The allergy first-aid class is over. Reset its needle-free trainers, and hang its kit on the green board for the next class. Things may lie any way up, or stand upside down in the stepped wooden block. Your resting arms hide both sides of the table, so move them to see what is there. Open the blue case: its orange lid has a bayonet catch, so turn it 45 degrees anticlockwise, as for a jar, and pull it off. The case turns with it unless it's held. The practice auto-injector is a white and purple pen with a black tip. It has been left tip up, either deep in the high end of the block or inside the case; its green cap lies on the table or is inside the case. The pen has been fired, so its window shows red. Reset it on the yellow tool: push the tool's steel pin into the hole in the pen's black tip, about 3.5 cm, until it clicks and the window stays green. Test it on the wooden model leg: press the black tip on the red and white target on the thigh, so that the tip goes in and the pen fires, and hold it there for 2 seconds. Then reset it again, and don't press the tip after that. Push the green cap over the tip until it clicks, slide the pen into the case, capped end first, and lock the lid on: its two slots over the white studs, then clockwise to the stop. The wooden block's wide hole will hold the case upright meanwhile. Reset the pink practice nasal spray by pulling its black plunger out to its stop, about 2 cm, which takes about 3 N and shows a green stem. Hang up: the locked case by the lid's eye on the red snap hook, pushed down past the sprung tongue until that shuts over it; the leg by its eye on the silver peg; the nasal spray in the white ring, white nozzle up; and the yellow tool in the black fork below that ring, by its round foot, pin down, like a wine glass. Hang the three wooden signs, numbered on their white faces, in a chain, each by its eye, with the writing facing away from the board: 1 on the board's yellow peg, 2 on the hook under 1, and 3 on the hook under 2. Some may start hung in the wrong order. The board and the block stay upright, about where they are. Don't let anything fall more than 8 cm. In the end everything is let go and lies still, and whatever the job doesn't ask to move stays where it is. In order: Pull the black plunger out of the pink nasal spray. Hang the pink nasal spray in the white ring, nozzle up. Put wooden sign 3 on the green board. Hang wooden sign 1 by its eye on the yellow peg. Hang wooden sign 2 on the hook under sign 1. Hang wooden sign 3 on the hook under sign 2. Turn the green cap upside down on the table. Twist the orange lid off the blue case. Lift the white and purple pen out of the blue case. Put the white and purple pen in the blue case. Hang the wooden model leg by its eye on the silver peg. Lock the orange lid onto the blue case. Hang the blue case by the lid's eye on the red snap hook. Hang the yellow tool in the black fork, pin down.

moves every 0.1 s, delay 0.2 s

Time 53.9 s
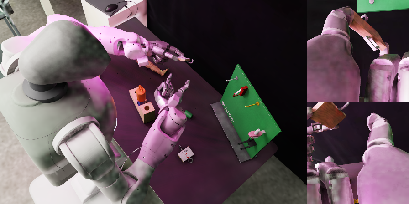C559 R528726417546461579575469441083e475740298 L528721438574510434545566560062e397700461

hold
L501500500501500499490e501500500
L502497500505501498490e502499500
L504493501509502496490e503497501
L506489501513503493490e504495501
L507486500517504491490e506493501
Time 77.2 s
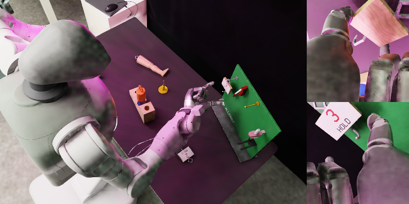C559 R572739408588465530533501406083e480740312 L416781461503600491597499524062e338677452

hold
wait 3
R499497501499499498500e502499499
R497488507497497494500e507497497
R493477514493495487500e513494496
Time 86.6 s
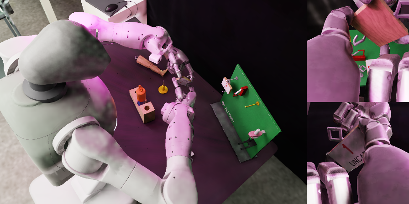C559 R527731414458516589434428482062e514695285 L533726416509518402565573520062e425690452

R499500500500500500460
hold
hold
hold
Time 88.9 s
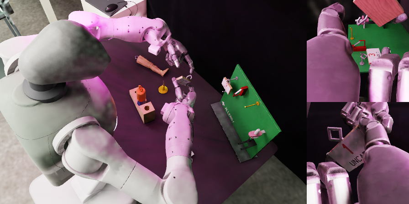C559 R527731414458516589434428481062e514695285 L532724427509518402565573520083e425688452

hold
R500499500e500500500
R501499501501501503490e500502500
R501499502502502507490e499504501
R501497503503502510490e499505501
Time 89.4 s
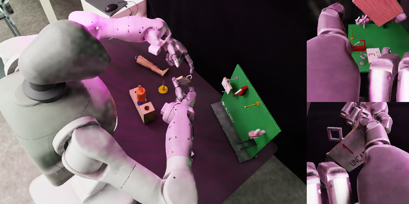C559 R527731414458515589434427482062e514695285 L532724427509518402565573520083e425688452

R502495503503503512490e498506501
R502494503504504515490e497508500
R503494503505504518490e497509500
R504493503506504519490e496510500
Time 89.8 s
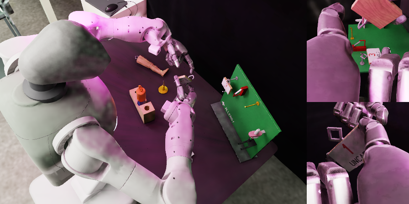C559 R528729415461504592447418481062e514698285 L532724427509518402565573519083e425688452

R506491502507505521490e495511500
R508490501508506523490e494512500
R511490500509506525490e493513499
R514489498511506526490e492513499
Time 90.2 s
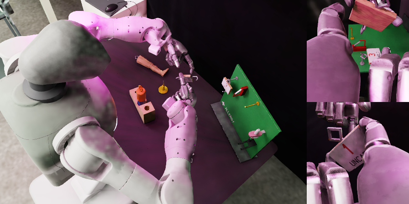C559 R531725416470484594473407475062e512702285 L532724427509518402565573519083e425688452

R517488495512507526490e491513498
R520488492512508526490e490514497
R523488490513508527490e490514497
R526490487514508527490e489513497
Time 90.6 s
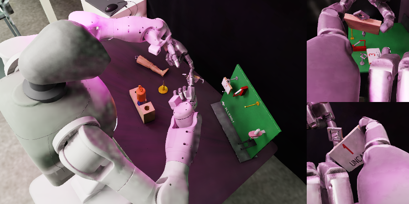C559 R538720414492460591508409460062e508708285 L532724427509518402565573519083e425688452

R528491482514509526490e488513495
R530492478515509525490e487512495
R532495475516510524490e487511495
R533497473515510524490e487510495
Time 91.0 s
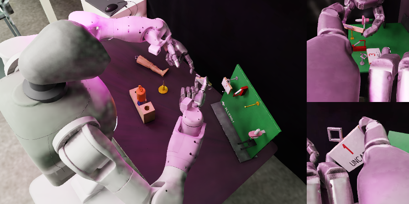C559 R551715407524444579536429439062e503714283 L532724427509518402565573519083e425688452

R533499470515510522490e487509494
R532502467515510520490e487509494
R530504466514510518490e487508494
R527504467513510516490e488506494
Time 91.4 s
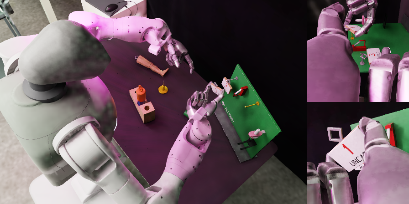C559 R565714394556442559545461420062e498718280 L532724427509518402565573519083e425688452

R524505468512509514490e489505495
R521506470510508512490e490505495
R517506473509507510490e492504496
R514505478507505508490e494502497
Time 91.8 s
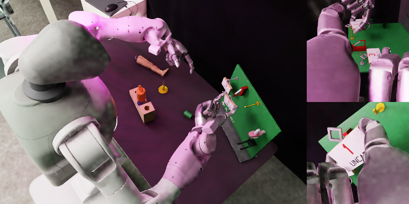C559 R577716380576448539538487409062e493721278 L532724427509518402565573519083e425688452

R510503484505504506490e496502498
R505502491503503503490e497501499
R502501497e499500500
hold
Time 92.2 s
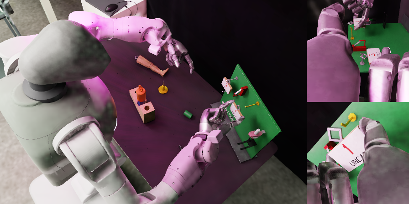C559 R582718371584454529532500405062e490722277 L532724427509518402565573519083e425688452

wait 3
R504499501
R508499502
R508499502
R507499502
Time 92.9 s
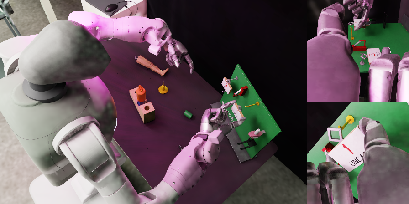C559 R584718371584454527531501405062e491722277 L532724427509518402565573519083e425688452

R506499503500500499490
R506499503
R505499502
R504500502
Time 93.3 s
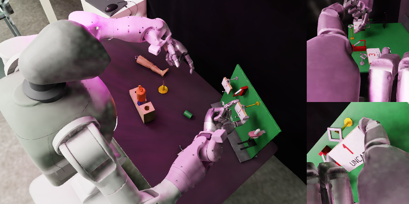C559 R587718372584454527531501405062e492722280 L532724427509518402565573519083e425688452

R504501502
R503501501
R503501501
R503501502
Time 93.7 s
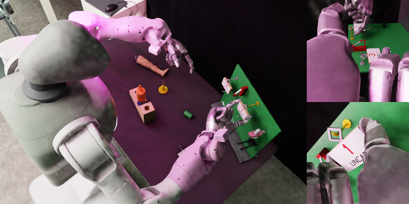C559 R590718373584453527531501405062e494723282 L532724427509518402565573519083e425688452

R501501502
R501500501
R503500501
R503500502
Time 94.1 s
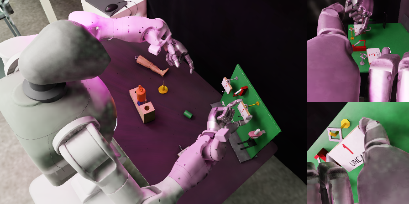C559 R591718373584453527531501405062e494723282 L532724427509518402565573519083e425688452

R502500502
R502500501
R502500501
R501501501
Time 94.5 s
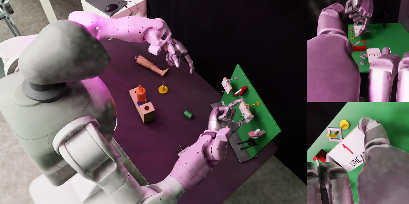C559 R592718373584453527531501405062e495723283 L532724427509518402565573519083e425688452

R500503501
R501503501
R501502501
hold
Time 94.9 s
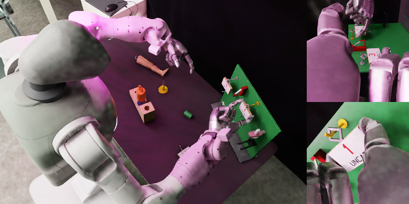C559 R593719374584453527531501405062e495723284 L532724427509518402565573519083e425688452

hold
hold
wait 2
R500500500500500499526
R500501500500500499526
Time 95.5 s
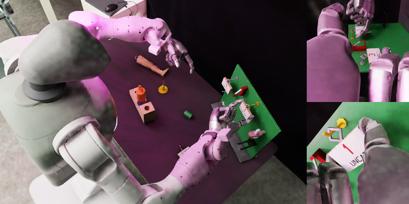C559 R593720374584453527531501405062e495723285 L532724427509518402565573519083e425688452

R500501500500500500519
hold
hold
hold
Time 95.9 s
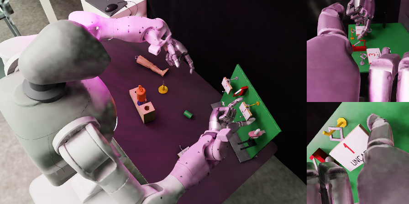C559 R593720374584453527531500405083e495723284 L532724427509518402565573519083e425688452

hold
R495503498
R490505497
R489506496
R490506496
R489504496
